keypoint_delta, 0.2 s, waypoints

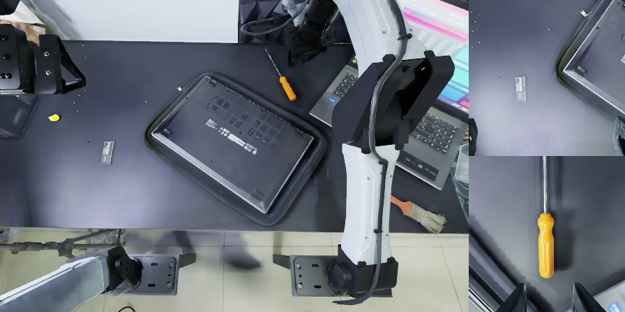R 163 441 448, -6 99 15, 94 0 34, 33. L -273 253 221, 1 89 46, 100 -2 2, 98. Camera 557, 0 93 38, 100 0 0

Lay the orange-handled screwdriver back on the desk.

done
